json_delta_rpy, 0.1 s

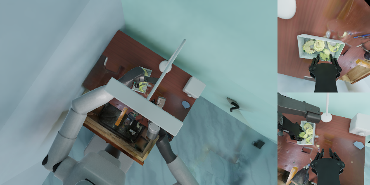R 519 -53 101, 61 19 -77, 31 -95 0, 23. L 566 122 40, 0 -1 -100, -91 -42 0, 45. Camera 450 41 1199, 5 3 -100, 54 -84 0

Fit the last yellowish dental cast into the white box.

{"right": {"grip": 0.30}, "left": {"position": {"x": 0.2, "y": -0.1, "z": -3.2}, "grip": 0.44}}
